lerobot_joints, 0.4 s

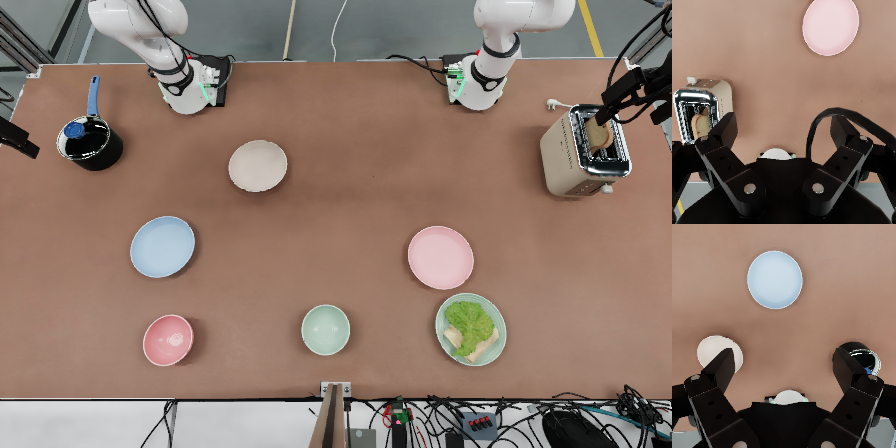R joints 0 -1 -4 -85 1 83 1, 532 -567 518, -2 2 -100, -11 -99 -1, 87. L joints -4 -3 -1 -81 0 78 -5, 513 499 564, 0 -1 -100, 2 -100 1, 88. Camera 863 22 1042, -34 -1 -94, 0 100 -1
{"right_j1.pos": -0.5, "right_j2.pos": -0.8, "right_j3.pos": -4.5, "right_j4.pos": -85.1, "right_j5.pos": 1.0, "right_j6.pos": 83.0, "right_j7.pos": 1.4, "right_grip.pos": 100, "left_j1.pos": -3.6, "left_j2.pos": -2.6, "left_j3.pos": -1.1, "left_j4.pos": -81.2, "left_j5.pos": -0.1, "left_j6.pos": 78.4, "left_j7.pos": -5.4, "left_grip.pos": 100}

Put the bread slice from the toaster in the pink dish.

{"right_j1.pos": -0.9, "right_j2.pos": -4.4, "right_j3.pos": -5.3, "right_j4.pos": -91.5, "right_j5.pos": 0.6, "right_j6.pos": 85.7, "right_j7.pos": -0.6, "right_grip.pos": 100, "left_j1.pos": -2.6, "left_j2.pos": -6.5, "left_j3.pos": 0.4, "left_j4.pos": -87.9, "left_j5.pos": -1.0, "left_j6.pos": 81.3, "left_j7.pos": -3.1, "left_grip.pos": 52}
